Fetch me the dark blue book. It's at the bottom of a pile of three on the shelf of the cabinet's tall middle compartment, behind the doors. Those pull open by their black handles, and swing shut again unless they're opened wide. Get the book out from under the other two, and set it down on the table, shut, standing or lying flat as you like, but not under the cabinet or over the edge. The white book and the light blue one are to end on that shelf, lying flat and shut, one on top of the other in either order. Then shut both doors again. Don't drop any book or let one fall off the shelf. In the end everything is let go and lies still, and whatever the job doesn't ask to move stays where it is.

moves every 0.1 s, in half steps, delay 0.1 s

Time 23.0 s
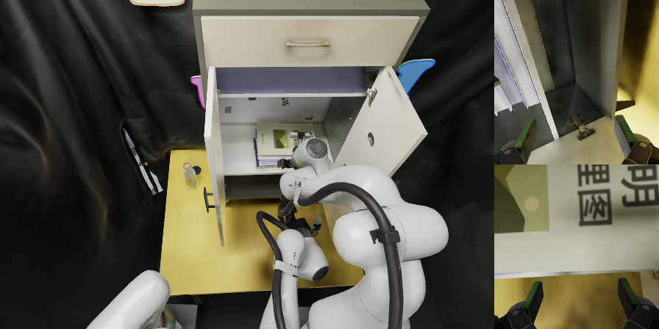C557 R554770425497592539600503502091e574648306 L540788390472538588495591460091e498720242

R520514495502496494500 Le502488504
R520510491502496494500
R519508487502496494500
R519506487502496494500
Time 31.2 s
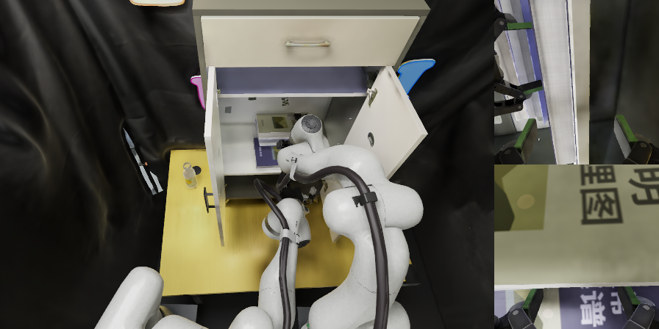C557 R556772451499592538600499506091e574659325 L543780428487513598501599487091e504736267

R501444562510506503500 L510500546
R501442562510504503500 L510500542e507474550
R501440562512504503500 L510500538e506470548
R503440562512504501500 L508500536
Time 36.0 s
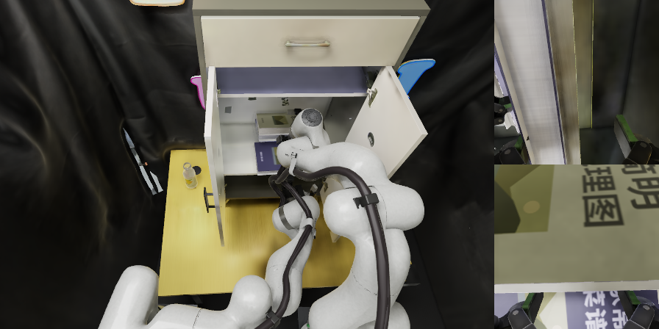C557 R555767453498593537600500505091e574659324 L546783433485506599500600494091e506724280

R505456556510504501500 L494590422482502495500
R505456556512504501500 L494588424480502493500
R505456556510502501500 L492588426482502495500
R505456556512502501500 L491588434482504495500
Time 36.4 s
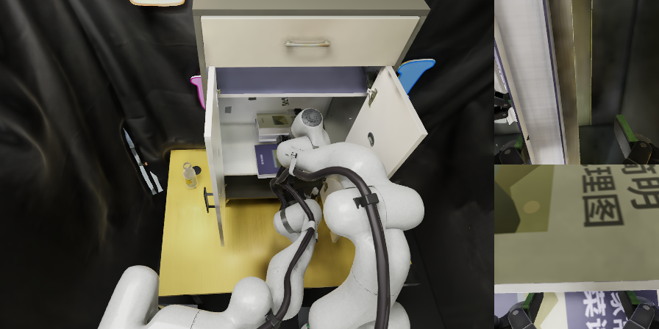C557 R555767453498593537600500505091e574659324 L546783430485506599500600494091e506722278

R505456556512502501500 L489590435482504495500e499490474
R505456556512504501500 L488592431482502495500e498488470
R505456556512504501500 L488590433482502495500
R505456556512504501500 L487594439482502495500
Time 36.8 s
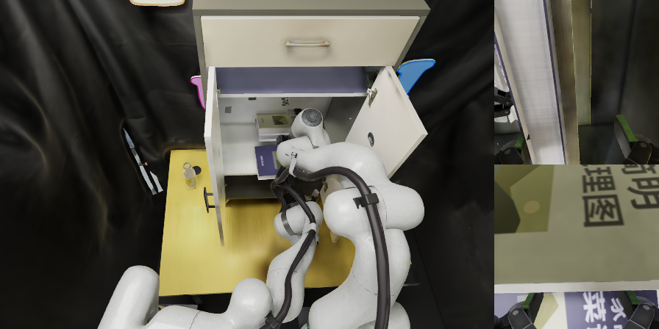C557 R555767453498593537600500505091e574659324 L547783428486506599500600494091e506720277

R505456556512504501500 L487594443482502495500
R505456556512504501500 L487596447482502495500e499502482
R505456556512504501500 L485598449482502495500
R505456556512504501500 L485596449482502495500
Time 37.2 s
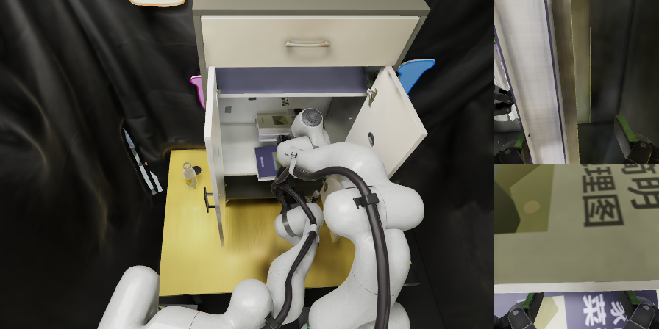C557 R555767453498593537600500505091e574659324 L547783426486506599500600494091e506720276

R505456556512504501500 L485596451482502495500
R505456556512504501500 L500500500500500500500
R505456556512504501500
R505456556512504501500
R505456556512504501500
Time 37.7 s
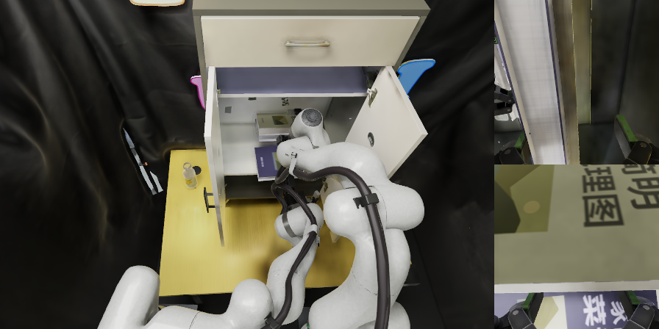C557 R555767453498593537600500505091e574659324 L547783426486505599500600495091e506719276

R505456556512504501500 L498504500
R505456556512504501500 L496504500
R505456556512504501500 L496504500
R505456556512504501500 L496504500
R505456556512504501500 L496502500
R505456556512504501500
R505456556512504501500
R505456556512504501500
R505456556512504501500
R505456556512504501500 L498486494
R505456556512504501500 L499470488
R505456556512504501500 L499460482506500498469
R505456556512504501500 L497454476512500499469
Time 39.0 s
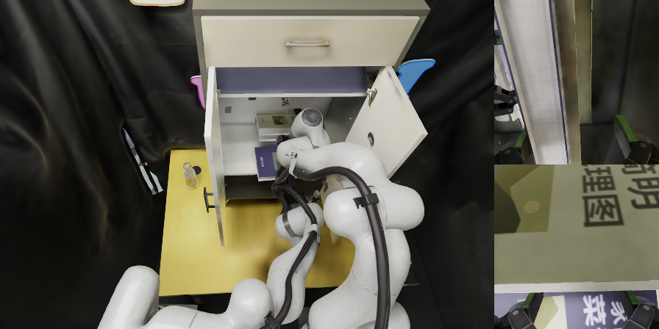C557 R555767453498593537600500505091e574659324 L547782426486506599500600494091e506719276

R505456556512504501500 L497462478512500501473
R505456556512504501500 L497472484510502501484
R505456556512504501500 L496480492508502500460
R505456556512504501500 L494484502506502500460
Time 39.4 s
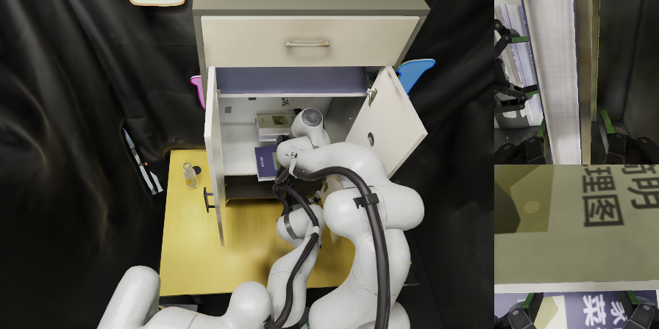C557 R555767453498593537600500505091e574659324 L548778424485503599500600497058e506717274

R505456556512504501500 L496484502506502500460
R505456556512504501500 L496494500504502500460
R505456556512504501500 L493500478502508500464
R505456556512504501500 L490496458502512500466e495498446
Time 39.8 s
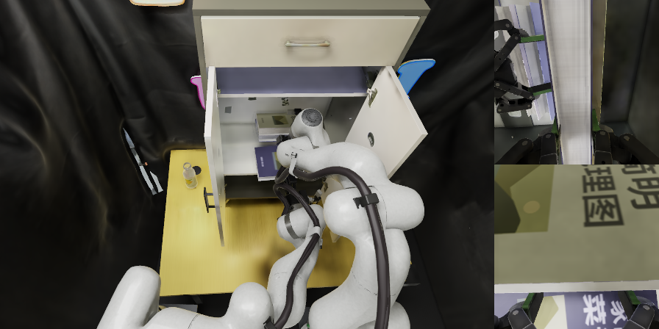C557 R555767453498593537600500505091e574659324 L548776425485501599500600499035e506717273

R505456556512504501500 L487492437500516500466e492496422
R505456556512504501500 L486488421500518498466
R505456556512504501500 L488488431500514498490
R505456556512504501500 L488484433500514498490
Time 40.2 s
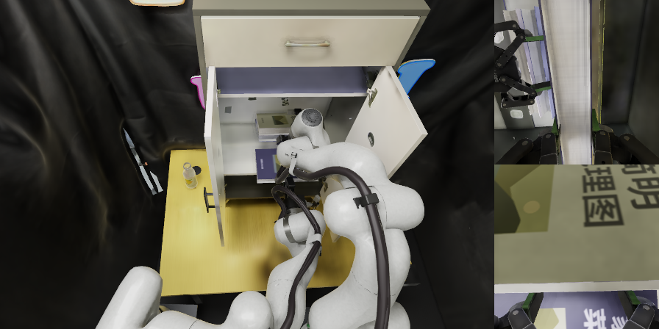C557 R555767453498593537600500505091e574659324 L547776419491500600499600500035e505716267

R505456556512504501500 L489480442500514498490
R505456556512504501500 L489478450500514498490
R505456556512504501500 L492476462500510498490
R505456556512504501500 L494476466502508498490e488498455
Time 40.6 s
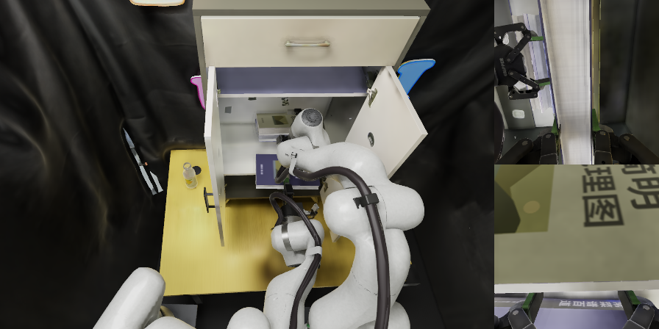C557 R555767453498593537600500505091e574659324 L546776412496502600499600498035e504715259

R505456556512504501500 L496474470504508498490
R505456556512504501500 L497472472504508496490
R505456556512504501500 L497470472502508496490
R505456556512504501500 L499468472502508496490
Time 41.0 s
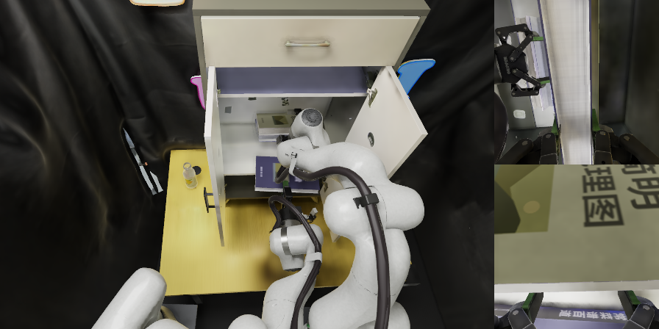C557 R555767453498593537600500505091e574659324 L545776408499501600499600498035e503715256

R505456556512504501500 L499468472502508496490
R505456556512504501500 L499466476504506496490
R505456556512504501500 L499468482504506496490
R505456556512504501500 L499468488504504496490e493496476
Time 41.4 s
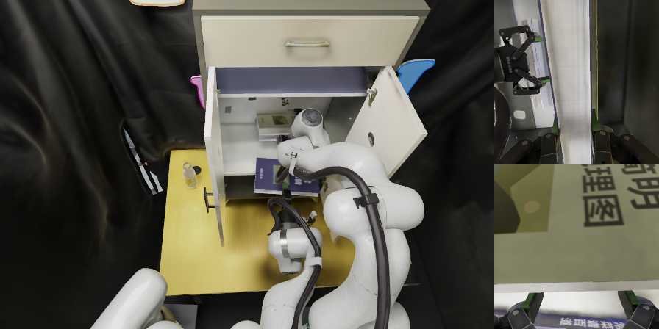C557 R555767453498593537600500505091e574659324 L545776405501502600499600498035e502715253

R505456556512504501500 L502468492504504496490e493496482
R505456556512504501500 L502468494
R505456556510504501500 L502466494
R505456556512504501500 L502468496
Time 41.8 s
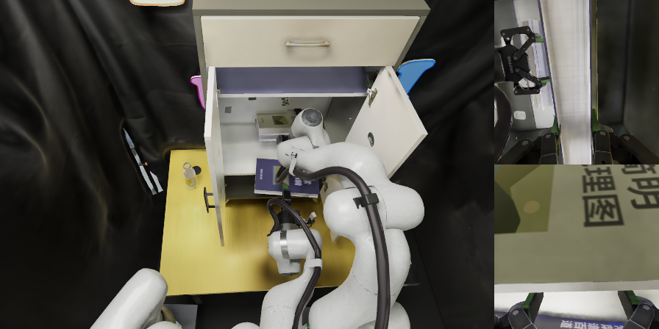C557 R555767453498593537600500505091e574659324 L545776405503502600499600498035e501715252

R505456556512504501500 L502470498
R505456556512504501500 L500474500
R505456556512504501500 L498484502
R505456556512504501500 L498494504
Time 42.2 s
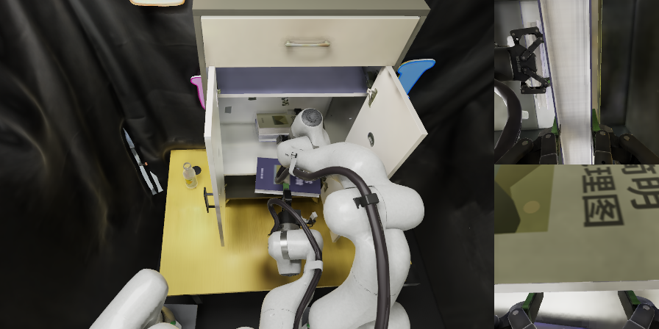C557 R555767453498593537600500505091e574659324 L545772404503501600501600499035e501714250

R505456556512504501500
R505456556512504501500
R505456556512504501500
R505456556512504501500 L502502502
R505468552512504501500 L483502479498502502490
R505480550512504501500 L466502456494504502490
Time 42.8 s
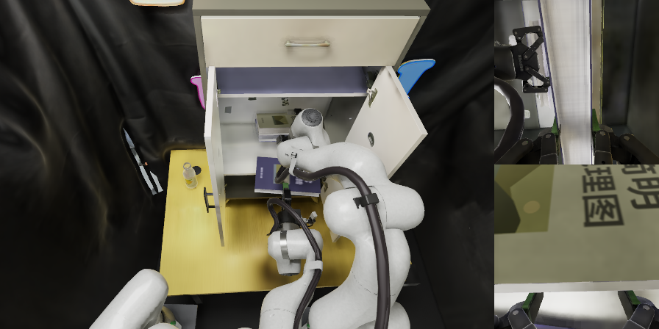C557 R555767453498593537600500505091e574659324 L544771404503501600501600499035e500714249

R505484550512504501500 L461502450492504500490
R506494546512504501500 L452498432492504500490
R506504544512504501500 L446494423490504501490
R506510542510504501500 L446494427490504501490
